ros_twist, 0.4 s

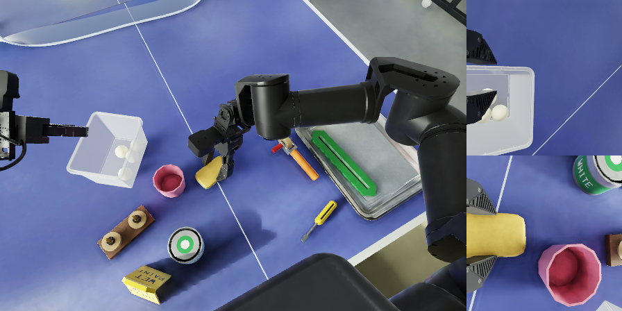R 439 -78 34, -9 33 -94, 97 26 0, 54. L 652 212 166, 36 -36 -86, -60 -80 9, 36. Camera 145 5 756, 39 -20 -90, -45 -89 0

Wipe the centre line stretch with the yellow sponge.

right_twist: {linear: {x: 0.000, y: 0.000, z: -0.032}, angular: {x: 0.00, y: 0.00, z: 0.00}}
right_gripper: {position: 0.047}
left_twist: {linear: {x: 0.000, y: 0.000, z: 0.000}, angular: {x: 0.00, y: 0.00, z: 0.00}}
left_gripper: {position: 0.036}
